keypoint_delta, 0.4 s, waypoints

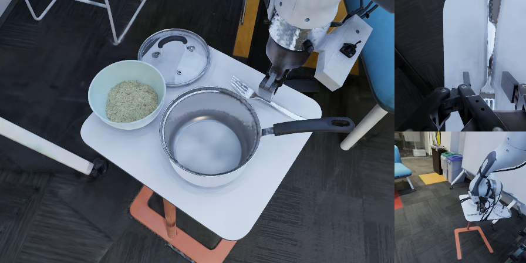R 154 530 371, 1 100 3, -54 3 -84, 41. Camera 571, 0 89 46, 100 0 0

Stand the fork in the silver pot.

R496522494501502498497499490
